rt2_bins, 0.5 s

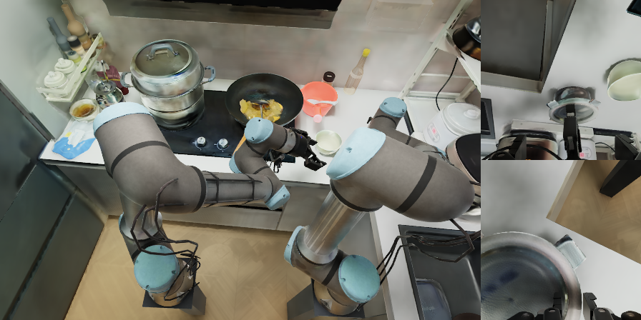R 473 -413 85, -1 0 -100, -39 92 1, 24. L 405 -216 221, 19 -76 -62, 97 24 0, 87. Camera -162 49 1031, 55 1 -84, 4 -100 1

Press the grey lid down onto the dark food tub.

0 132 118 141 129 128 128 255 128 128 128 128 128 128 1
